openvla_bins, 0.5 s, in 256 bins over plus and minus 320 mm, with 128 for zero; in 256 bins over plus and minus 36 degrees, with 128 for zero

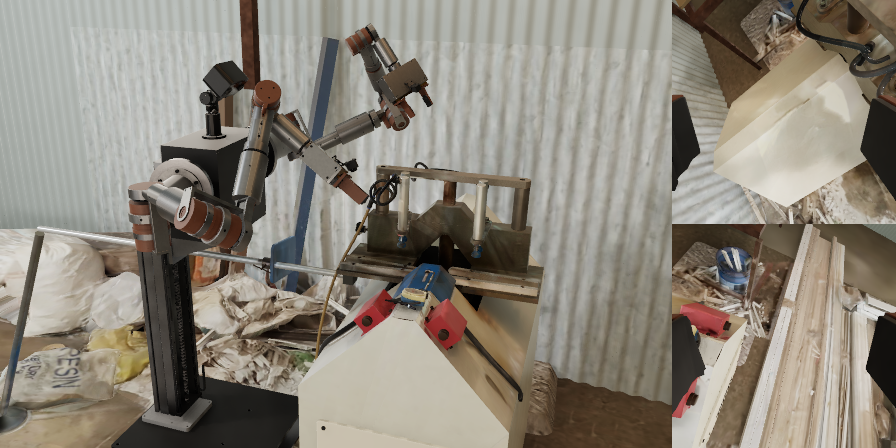R 52 -60 1439, 75 66 -6, -11 2 -99, 72. L 269 -372 2127, 54 84 6, -75 52 -41, 72. Camera 821, 0 -94 -34

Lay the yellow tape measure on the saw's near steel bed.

166 182 185 145 146 105 255 128 128 128 128 128 128 255
